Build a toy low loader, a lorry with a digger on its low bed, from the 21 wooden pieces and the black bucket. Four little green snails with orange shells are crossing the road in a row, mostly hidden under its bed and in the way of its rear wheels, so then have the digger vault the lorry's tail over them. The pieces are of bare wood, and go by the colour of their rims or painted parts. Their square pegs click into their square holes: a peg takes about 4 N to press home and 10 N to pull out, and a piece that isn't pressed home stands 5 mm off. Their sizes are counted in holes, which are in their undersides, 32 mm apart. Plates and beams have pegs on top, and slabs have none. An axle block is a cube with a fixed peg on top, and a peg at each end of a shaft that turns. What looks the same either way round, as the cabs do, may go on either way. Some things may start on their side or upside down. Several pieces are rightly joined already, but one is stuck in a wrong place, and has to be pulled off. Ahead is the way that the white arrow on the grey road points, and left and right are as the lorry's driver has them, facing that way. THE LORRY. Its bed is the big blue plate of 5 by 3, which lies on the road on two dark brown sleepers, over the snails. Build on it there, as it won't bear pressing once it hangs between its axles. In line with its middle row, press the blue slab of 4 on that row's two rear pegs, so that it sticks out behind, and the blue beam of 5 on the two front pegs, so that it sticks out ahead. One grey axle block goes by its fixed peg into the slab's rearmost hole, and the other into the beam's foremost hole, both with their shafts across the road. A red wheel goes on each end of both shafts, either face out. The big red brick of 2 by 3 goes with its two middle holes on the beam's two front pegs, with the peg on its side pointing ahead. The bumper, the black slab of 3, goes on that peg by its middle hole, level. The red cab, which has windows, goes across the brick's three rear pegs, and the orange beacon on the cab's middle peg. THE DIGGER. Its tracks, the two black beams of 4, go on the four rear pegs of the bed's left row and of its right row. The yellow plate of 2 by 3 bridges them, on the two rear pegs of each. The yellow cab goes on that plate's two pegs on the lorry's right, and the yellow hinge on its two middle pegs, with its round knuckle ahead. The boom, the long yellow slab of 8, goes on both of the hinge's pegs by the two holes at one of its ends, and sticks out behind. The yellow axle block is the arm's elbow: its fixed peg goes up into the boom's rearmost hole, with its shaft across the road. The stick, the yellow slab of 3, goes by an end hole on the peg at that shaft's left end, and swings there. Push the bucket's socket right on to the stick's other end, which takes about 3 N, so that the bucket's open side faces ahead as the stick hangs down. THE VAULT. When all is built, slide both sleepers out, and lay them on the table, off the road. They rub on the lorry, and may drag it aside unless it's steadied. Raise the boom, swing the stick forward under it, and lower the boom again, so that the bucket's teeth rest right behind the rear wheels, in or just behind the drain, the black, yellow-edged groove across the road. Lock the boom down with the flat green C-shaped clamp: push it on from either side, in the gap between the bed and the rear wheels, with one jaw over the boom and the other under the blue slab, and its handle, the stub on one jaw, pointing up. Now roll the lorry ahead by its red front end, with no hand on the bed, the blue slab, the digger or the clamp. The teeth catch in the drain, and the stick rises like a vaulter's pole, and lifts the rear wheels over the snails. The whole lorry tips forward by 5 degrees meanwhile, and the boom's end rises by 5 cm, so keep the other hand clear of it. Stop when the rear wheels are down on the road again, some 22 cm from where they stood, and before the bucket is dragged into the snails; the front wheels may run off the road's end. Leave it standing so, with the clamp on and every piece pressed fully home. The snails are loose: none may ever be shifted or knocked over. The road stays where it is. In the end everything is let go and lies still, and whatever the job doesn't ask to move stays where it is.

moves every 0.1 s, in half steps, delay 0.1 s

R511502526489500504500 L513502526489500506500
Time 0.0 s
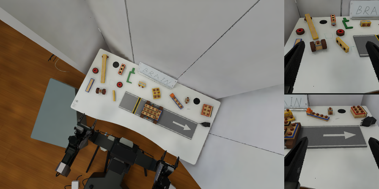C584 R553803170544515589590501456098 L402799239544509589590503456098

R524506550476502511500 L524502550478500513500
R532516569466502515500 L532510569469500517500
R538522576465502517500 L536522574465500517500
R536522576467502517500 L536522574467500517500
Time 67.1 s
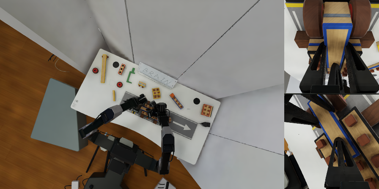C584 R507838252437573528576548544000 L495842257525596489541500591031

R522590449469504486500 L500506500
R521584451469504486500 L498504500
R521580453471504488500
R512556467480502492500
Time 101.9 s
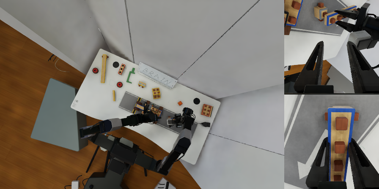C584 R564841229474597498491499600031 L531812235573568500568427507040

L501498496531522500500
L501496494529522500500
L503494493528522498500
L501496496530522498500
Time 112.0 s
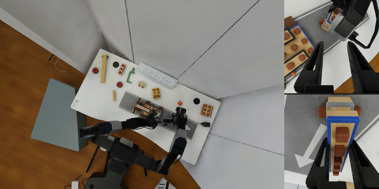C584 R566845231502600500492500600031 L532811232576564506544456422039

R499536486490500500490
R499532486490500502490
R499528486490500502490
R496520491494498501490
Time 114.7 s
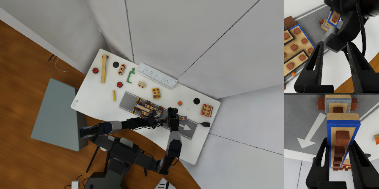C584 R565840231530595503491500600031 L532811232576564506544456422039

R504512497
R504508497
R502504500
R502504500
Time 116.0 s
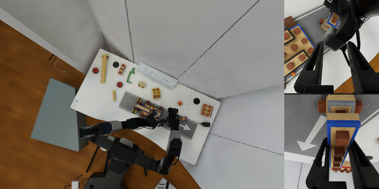C584 R566843231530595503491500600031 L532811232576564506544456422039

R502508498
R502508498
R502510500
R504510499
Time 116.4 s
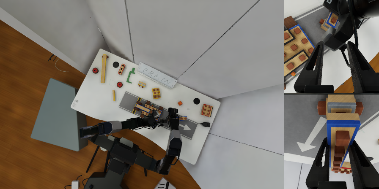C584 R566844231530595503491500600031 L532811232576564506544456422039

R506508499
R502504498
R498500498
R496502499
R498506498
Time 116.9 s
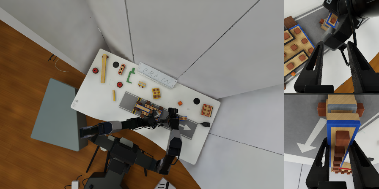C584 R566844230530595502492500600031 L532811232576564506544456422039

R496506501
R496504503
R501504504
R504504501
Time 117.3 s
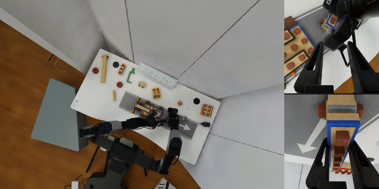C584 R566844231530595502492500600031 L532811232576564506544456422039

R506502501
R504502501
R504502499
R504502497
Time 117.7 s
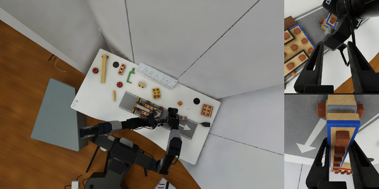C584 R566844231530595502491500600031 L532811232576564506544456422039

R500506498
R496512499
R495524495496498503490
R496532489493498504490
R498530488493500504490
R494532483491500504490
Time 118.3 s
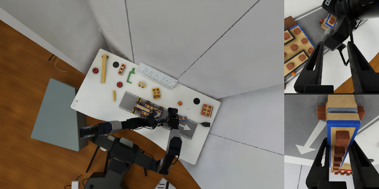C584 R566846231530595502491500600031 L532811232576564506544456422039

R494534479489500504490
R493536477487500505490
R494534479487500505490
R494534479489500504490
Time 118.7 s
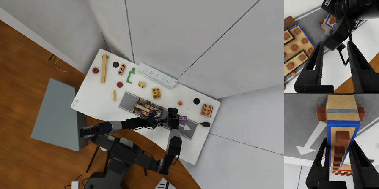C584 R566846231530595502491500600031 L532811232576564506544456422039

R497522486492500502490
R499512496496500501490
R499512494
R499514494
R499514494
R499514494
R499514494
R499514494
R499514494
R499514494
R498520490494498501490
R497524486492496502490
R494528483490496502490
R494532481489498504490
R494530481489498504490
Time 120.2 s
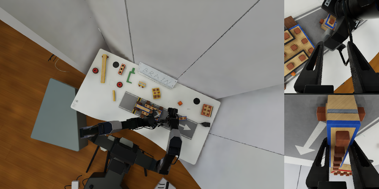C584 R566846231530595503490500600031 L532811232576564506544456422039

R494530483488498502490
R494530483488498502490
R494530481489498504490
R498520488492500502490
R499510496496498499490
R499512494
R499514494
R499514494
R498514492
R499514494
R499514494
R499514494
R499514494
R502506498498500500490
R502498502500500500490
L480506520503502504527
L457514539505502505527
L461510541503500505517
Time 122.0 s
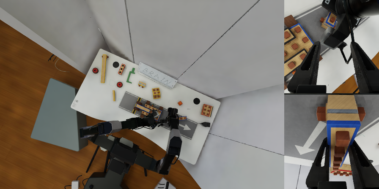C584 R566846231530595503490500599031 L529813234575566506543458420064

R496480501 L458506545503500505500
R493458504500496502490 L452508546505504505500
R492444510505496503490 L441514553506502507500
R477442525512492510490 L438514557506500507500
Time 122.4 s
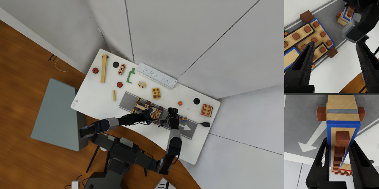C584 R565842230529596500489503599031 L520816242572569506543462418066

R462446532515488515490 L440510555505502505500
R456450535516486517490 L440510555505502505500
R456458535516486517490 L440512557506500507500
R456464535516486517490 L440514555506500507500
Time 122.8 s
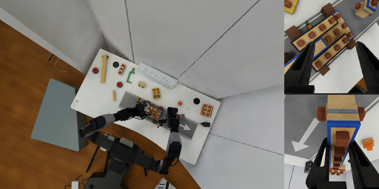C584 R557834235517598510481493598031 L509819251569572507543467416066

R456466533514486518490 L440514555506502507500
R454470534514486520490 L438516556506502509500
R454474536514486520490 L438514556506500509500
R456478533512486518490 L439516553504500507500
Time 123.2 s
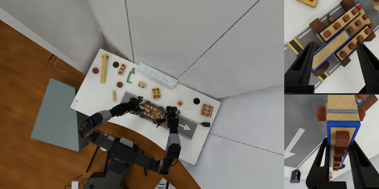C584 R548830241502598518473483595031 L498822261566575508542473413066

R456478533514486518490 L439516553504502507500
R454480534514486518490 L438518556506502509500
R454482534514486518490 L437518554506500509500
R454480536514486520490 L439520551504500507500
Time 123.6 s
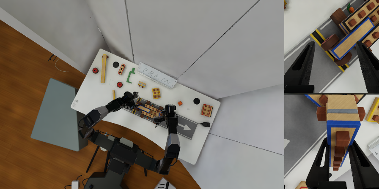C584 R540827247487596525468472590031 L487825270562578510540479411066

R454482534514486520490 L439522551504500507500
R456482533514486518490 L437524554504500509500
R454484534514486518490 L437524554504502509500
R454484536514486520490 L437522554504502509500
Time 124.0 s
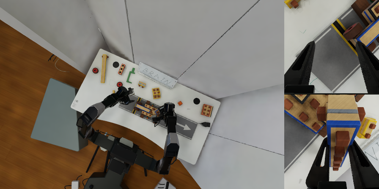C584 R531824252472591530464461585031 L476828280559580511538485409066

R454486534512486520490 L439522553502500508500
R454490534512486518490 L442522555504500507500
R454492534514486518490 L440522555504500509500
R453494532514486520490 L439524553504502509500
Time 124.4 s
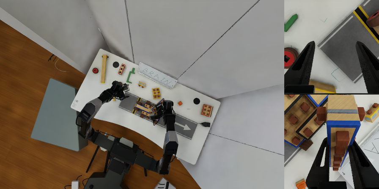C584 R521822259455583534463448577031 L464832290554583513536491407066

R453498532512486520490 L439522553504502507500
R453502532512484518490 L439524553504500507500
R459504529511486516490 L446522548502500508500
R477502517508494509490 L451522543501500506500
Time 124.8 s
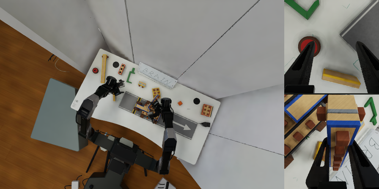C584 R514823263443575534463440570031 L454835298550585515535495406066

R491498508 L457520539503500505500
R497492505 L462520532
R496492503 L470516524501500504500
R496492503 L483520516
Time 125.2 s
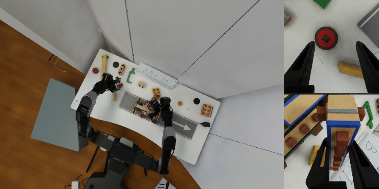C584 R513824264442574534463439570031 L448838304548586516534498406066

R496492503 L492524512
R496492503 L496526509
R496492501 L495522507500500502500
R496492503 L495520507
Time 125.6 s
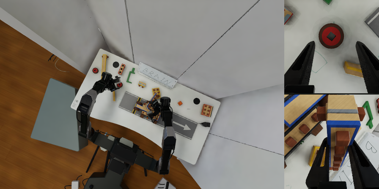C584 R513824264442574535463439570031 L447841306548586516534499406066

R496492503 L497518507
R498492502 L495522505
R498492500 L495520505
R498492502 L496514503
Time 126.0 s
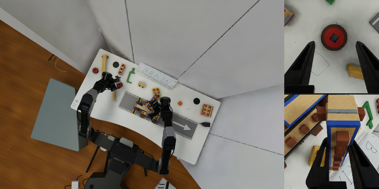C584 R513824264442574535463439570031 L447843307548586517534499406066

R498492502 L496508501
R498492502 L498504500
R498492500 L498504500
R498492500 L498504500
R498492502 L498504500
R498492502 L498504500
R498492502 L498504500
R498492502
R498492502
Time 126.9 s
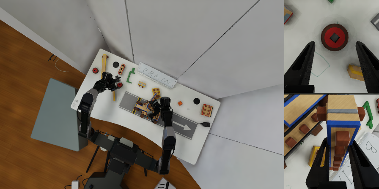C584 R513824264442574535463439570031 L447844307548586516534499406066

R498492500
R498492500
R498492502
R498490502 L502508500500512502500
R496492503 L506518499500526500500
R498492502 L512530500498522498500
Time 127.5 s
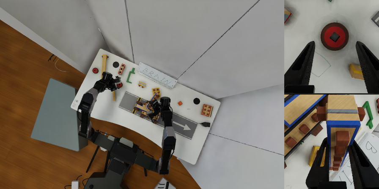C584 R513824264442574535463439570031 L447845307548587513525500403066

R498492502 L513540503498512500500
R498492502 L512542500498506500500
R498492502 L510538500498502500500
R498492502 L510528500
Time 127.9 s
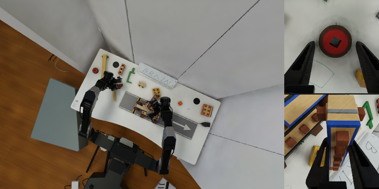C584 R513824264442574535463439570031 L448852308549587510521500402066

R498492500 L508522498
R498492500 L506512499498500500460
R498492502 L506504499498500500460
R498492502 L504500499500500500460
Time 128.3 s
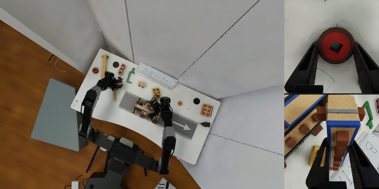C584 R513824264442574535463439570031 L449855308549587509520499402051

R498492502 L504500499500500500460
R498492502 L504500497500500500460
R498492502 L504500497500500500460
R498492500 L504488499
